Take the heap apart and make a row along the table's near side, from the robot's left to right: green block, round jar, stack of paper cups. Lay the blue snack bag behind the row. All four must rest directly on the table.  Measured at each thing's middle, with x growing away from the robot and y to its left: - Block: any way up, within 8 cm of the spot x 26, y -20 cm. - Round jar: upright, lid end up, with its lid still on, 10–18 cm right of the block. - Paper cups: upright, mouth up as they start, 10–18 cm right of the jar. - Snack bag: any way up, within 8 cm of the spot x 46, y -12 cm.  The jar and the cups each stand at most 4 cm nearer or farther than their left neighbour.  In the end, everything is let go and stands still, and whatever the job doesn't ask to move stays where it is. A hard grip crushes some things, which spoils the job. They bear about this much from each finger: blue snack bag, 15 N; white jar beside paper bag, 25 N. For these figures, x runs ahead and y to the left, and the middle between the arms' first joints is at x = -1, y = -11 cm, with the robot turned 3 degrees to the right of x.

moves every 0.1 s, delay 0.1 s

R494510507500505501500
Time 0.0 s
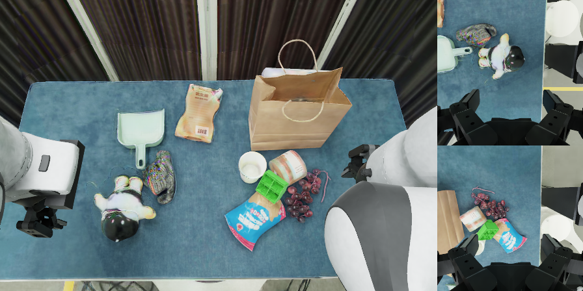C568 R557638280498600502496502400085e554555160 L432641282499600499497499400085e428555164

R487519513501510503500
R476537524502518505500
R467552531501524507500
R461564537501528508500
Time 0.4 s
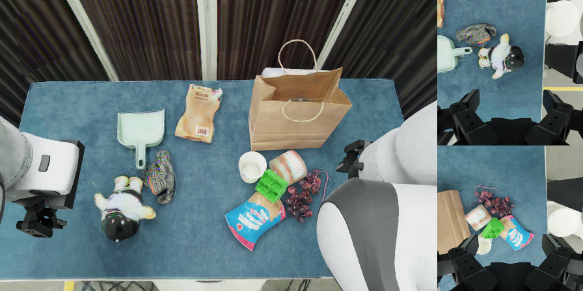C568 R553642284496600506486505401085e553554164 L432641282499600499497499400085e428555164

R459569540500531508500
R458571542500532509500
R457571543500533509500
R457571543500532509500
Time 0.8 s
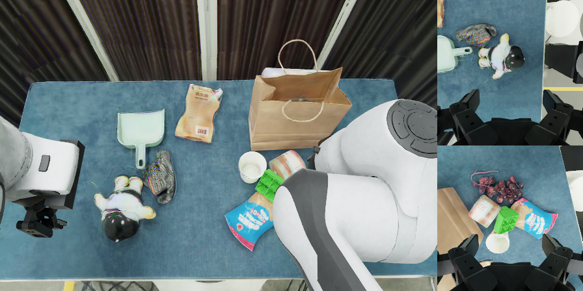C568 R542660295490599511457506410085e552549181 L432641282499600499497499400085e428555164

R457570543500532509500
R459566541500527508500
R461562541500523507500
R465556537499516506500
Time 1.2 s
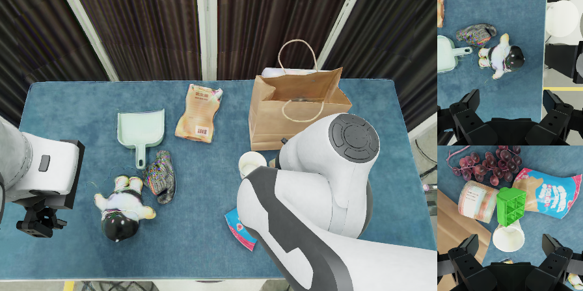C568 R531678306486598517433504426085e550548204 L432641282499600499497499400085e428555164

R469552534499511505500
R478537525499507503500
R486524517499504502500
R491512510499503502500
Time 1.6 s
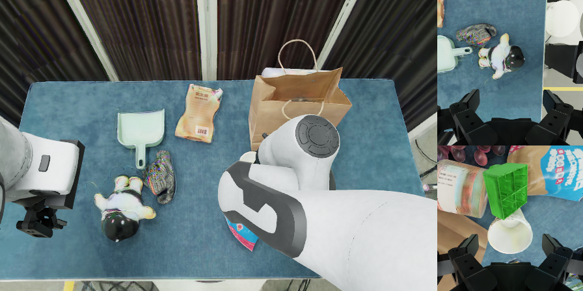C568 R524691314485597518426501433085e549552222 L432641282499600499497499400085e428555164

R495505506
R496502504
R496502502
R497503501
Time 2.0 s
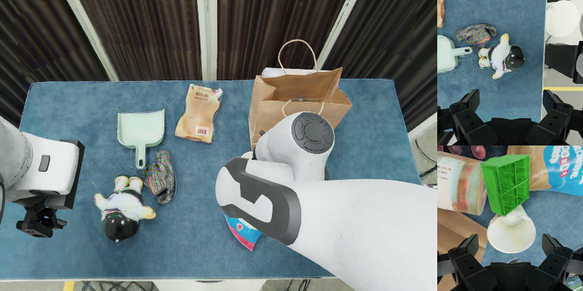C568 R523692316484597518425500434085e548553226 L432641282499600499497499400085e428555164

R497503500
R497503500
R498502500
hold
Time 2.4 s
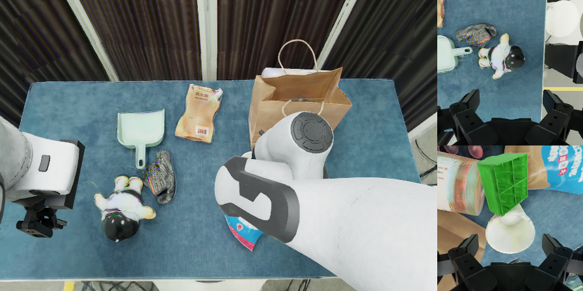C568 R522693316484597518424499435085e548553226 L432641282499600499497499400085e428555164

hold
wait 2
R500505501
R499511503
R497518504
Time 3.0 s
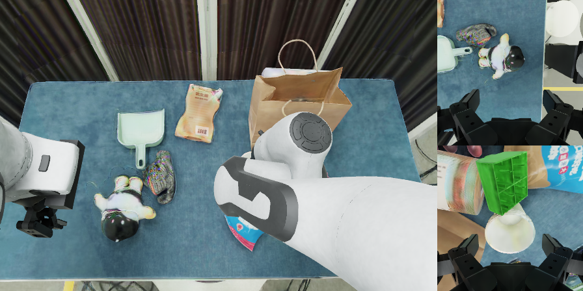C568 R522693316484597518424500435085e548554227 L432641282499600499497499400085e428555164

R496524505
R495528506
R495529506
R496522506
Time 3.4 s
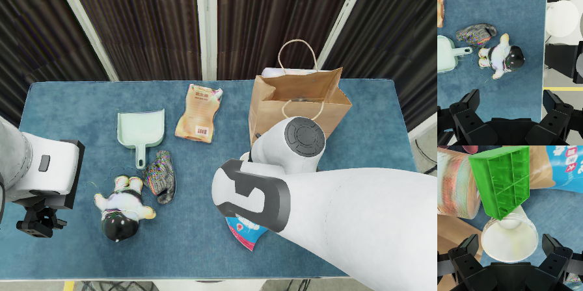C568 R521699317484597518424500435085e548556232 L432641282499600499497499400085e428555164

R498513505
R499505504
R500500503
R500499502
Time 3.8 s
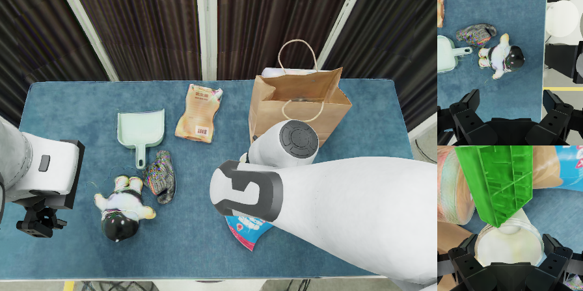C568 R520704318484597518423499436085e547559237 L432641282499600499497499400085e428555164

R501499501
hold
hold
hold
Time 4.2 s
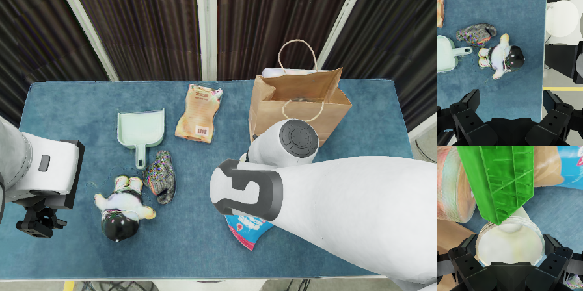C568 R520704319484597518423499436085e547559237 L432641282499600499497499400085e428555164

R501499499500499499482
R501499499500499499482
R501499499500499499486
hold
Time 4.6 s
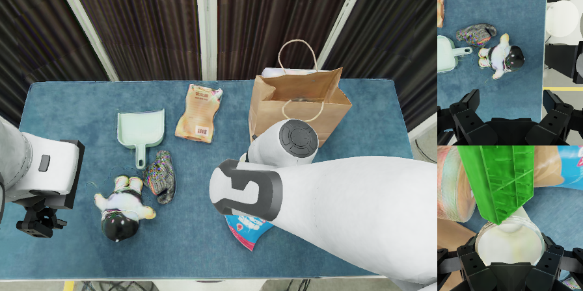C568 R520704318484597518424500435069e547559237 L432641282499600499497499400085e428555164

R497492502
R492486503
R490470503
R490456500
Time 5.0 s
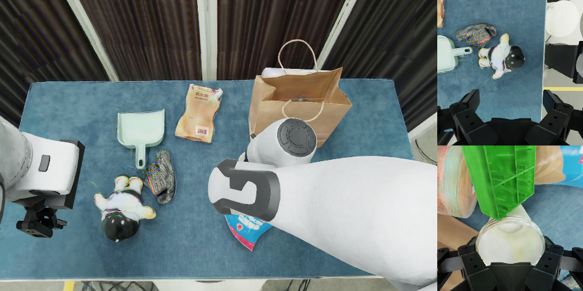C568 R519703320484597519425501434068e547558236 L432641282499600499497499400085e428555164

R494443496
R498434492
R503431488
R506432485
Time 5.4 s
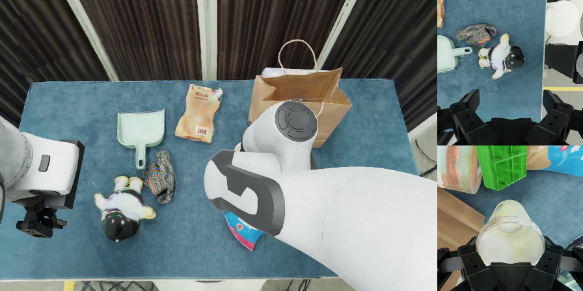C568 R516689321483597519426500433068e547554227 L432641282499600499497499400085e428555164

R507452484498503499500
R506472485498503499500
R506490486498503499500
R505501487498502498500
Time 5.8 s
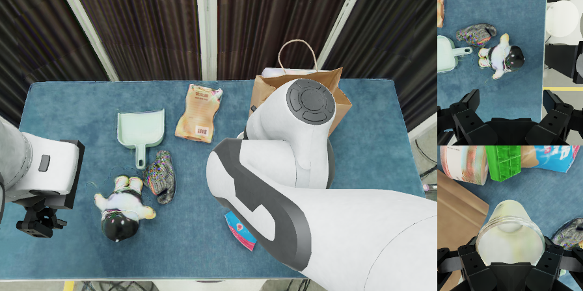C568 R516674320482596520426500433068e549550215 L432641282499600499497499400085e428555164

R505504489498502498500
R504502491498502499500
R503500493
R502498496
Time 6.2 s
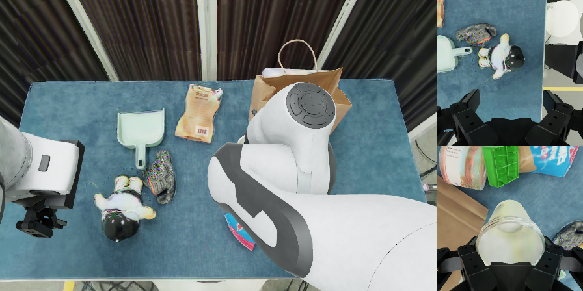C568 R517675318483597519425500434068e549549214 L432641282499600499497499400085e428555164

R501497497
R500497498
R500498499
hold
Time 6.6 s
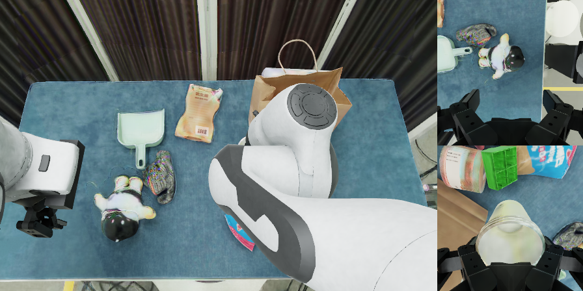C568 R518674317484597518424500435068e549549213 L432641282499600499497499400085e428555164

hold
hold
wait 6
R510500487500494500500
R520499474500488500500
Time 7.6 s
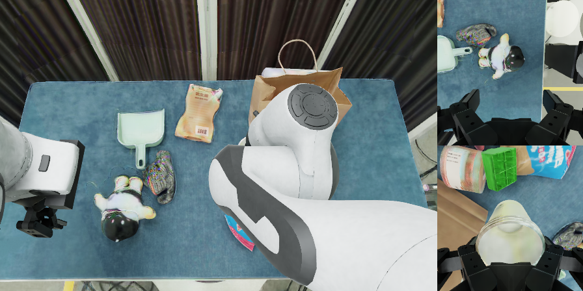C568 R518674317484597518424500434068e549549211 L432641282499600499497499400085e428555164

R536498454500480500500
R547495438501474501500
R558497430501469501500
R563500428502467502500
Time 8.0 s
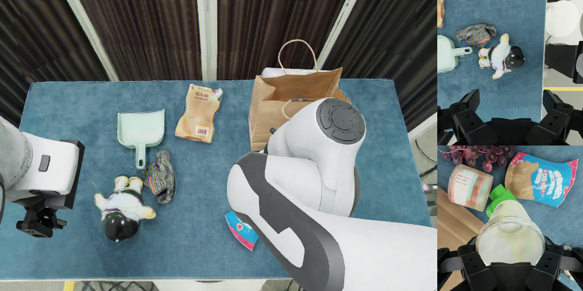C568 R528676306482598513438499421068e552548205 L432641282499600499497499400085e428555164

R565507431502467502500
R566514436503467503500
R565526443503468502500
R564535449503469501500
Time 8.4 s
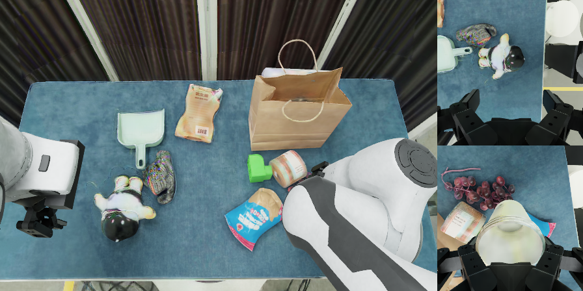C568 R548679287478597506466498406068e558547191 L432641282499600499497499400085e428555164

R558544457502472500500
R554549464502475500500
R544548475502481499500
R537545483501487498500
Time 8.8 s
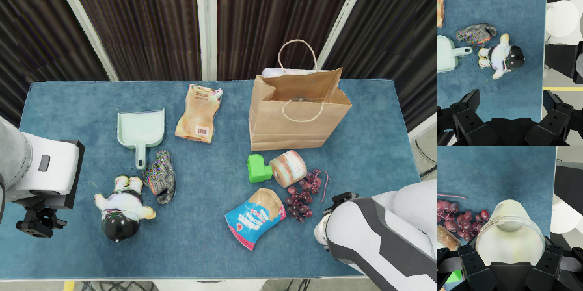C568 R564691272474597501492499400068e562548192 L432641282499600499497499400085e428555164

R524538493501492498500
R515532499501495497500
R509522504501497497500
R508513507501498497500
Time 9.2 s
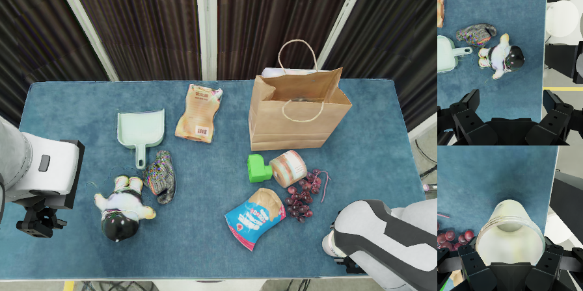C568 R570701267474596499500499400068e562548203 L432641282499600499497499400085e428555164

R508507508502498498500
R508503509
R507502508
R507502507
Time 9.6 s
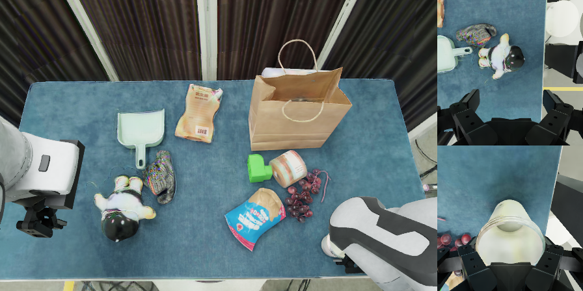C568 R570703267474597498501498400068e562548207 L432641282499600499497499400085e428555164

R506502506
R504502504
R502502502
hold
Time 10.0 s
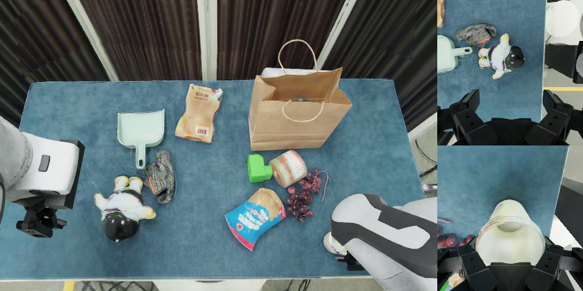C568 R572703269475597500502500400068e562549209 L432641282499600499497499400085e428555164

hold
hold
hold
hold
R499499499500501500517
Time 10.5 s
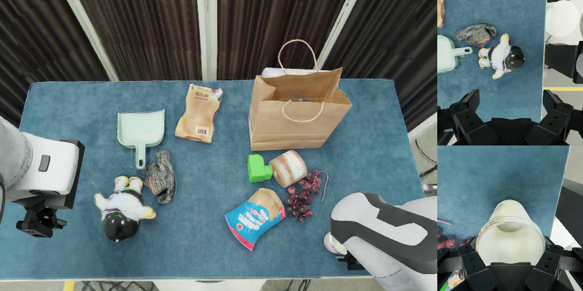C568 R572704269476597500502500400068e561549210 L432641282499600499497499400085e428555164

R499499499500501500517
R503485499500501500514
R506471499500501500505
R505455503500501499500
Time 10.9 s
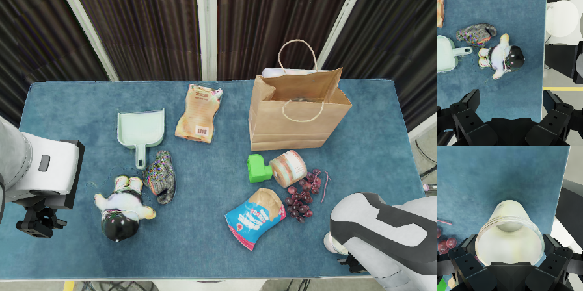C568 R573703269477597499503500400085e562549208 L432641282499600499497499400085e428555164

R502442506501501499500
R478451520502500491500
R455464532503499483500
R435481540502497477500
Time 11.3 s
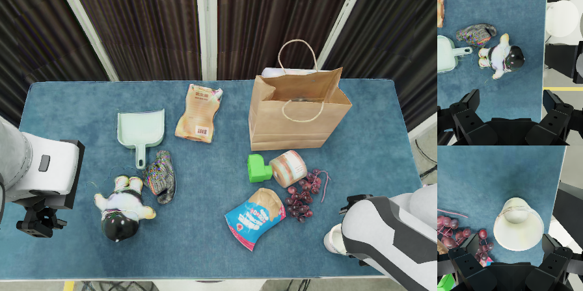C568 R572691274481598500504501400085e561547196 L432641282499600499497499400085e428555164

R427494543501496474500
R428502547501496473500
R431505552501497472500
R433508556502498473500
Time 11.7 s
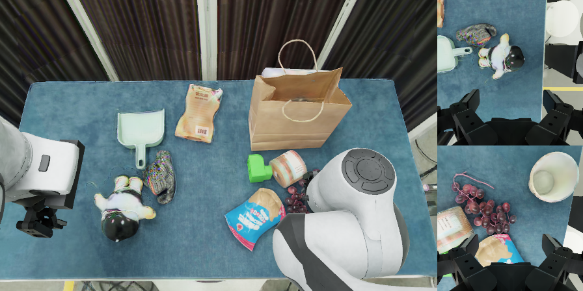C568 R550686286506600503510502401085e554547198 L432641282499600499497499400085e428555164

R435509559501499473500
R440512561501499474500
R443514563501500476500
R456523561501501481500
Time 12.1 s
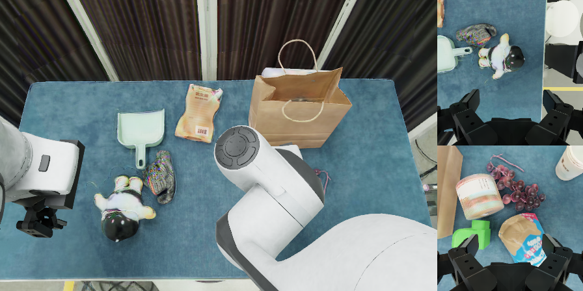C568 R529687300531595507517501401085e547550216 L432641282499600499497499400085e428555164

R469532558501502487500
R487528543501503491500
R500520529500503494500
R507508519501503495500
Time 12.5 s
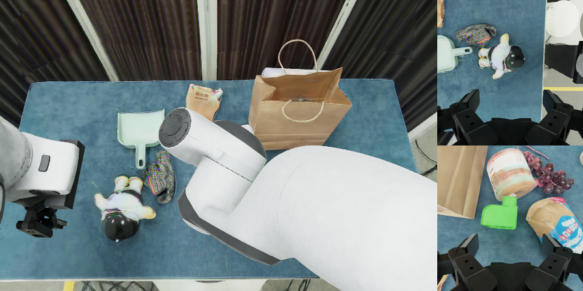C568 R516694312541591507518499402085e542558234 L432641282499600499497499400085e428555164

R509499513502502495500
R508494510503502495500
R508494508503502496500
R506496505502501497500
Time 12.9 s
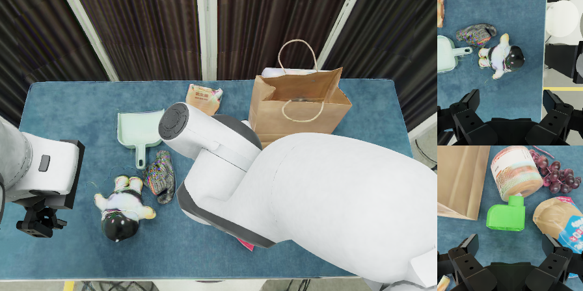C568 R517696315543590506517498401085e541561238 L432641282499600499497499400085e428555164

R504498503
R503500501
hold
hold
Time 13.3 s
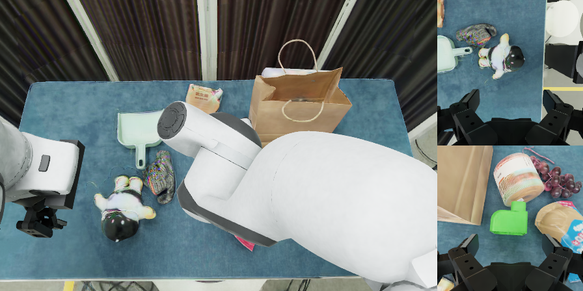C568 R518695316545589507516500401085e541561238 L432641282499600499497499400085e428555164

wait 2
R505511500
R510520501
R514529502
R515535502
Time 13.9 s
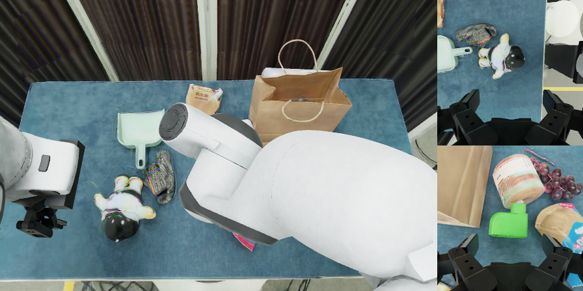C568 R520697317546588507516499401085e541561240 L432641282499600499497499400085e428555164

R513534502
R510530502
R505519502
R500510502
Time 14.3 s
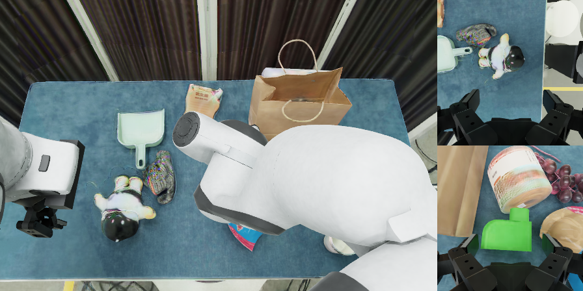C568 R525706317547588506516498401085e542565245 L432641282499600499497499400085e428555164

R497503503502500503500
R496500503502500503500
R496500503
R497500502
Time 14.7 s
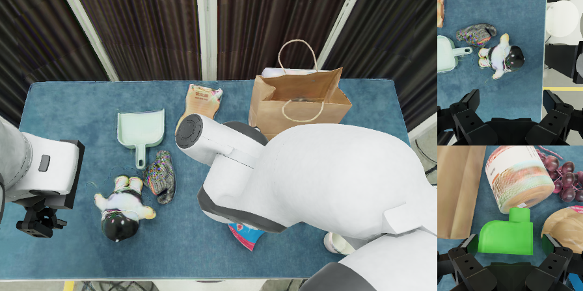C568 R526708317546588506515499401085e542566246 L432641282499600499497499400085e428555164

R498500501
hold
hold
hold
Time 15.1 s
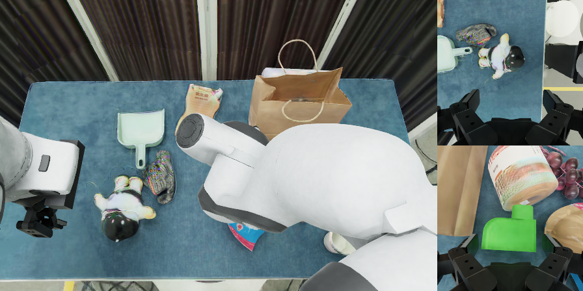C568 R525708318545589507515500401085e542566246 L432641282499600499497499400085e428555164

R501499498
R501499498
R501499498
R501499498
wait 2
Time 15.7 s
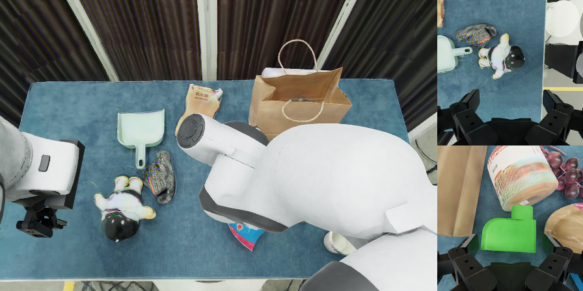C568 R525708318544589507515500401085e542566246 L432641282499600499497499400085e428555164

hold
hold
R500498500500500499460
R500499500500500499460
R500499500500500499460
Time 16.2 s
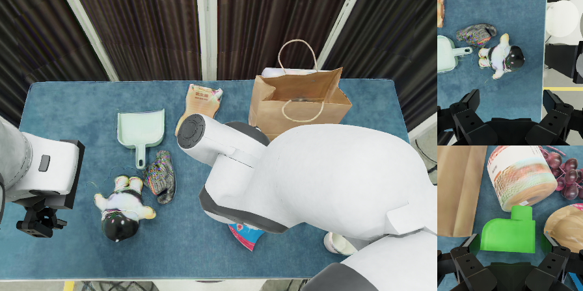C568 R525708317544589507515500401076e542566246 L432641282499600499497499400085e428555164

R500499499500500499460
R496485496500500500460
R492472493499500500460
R486455487499501500460
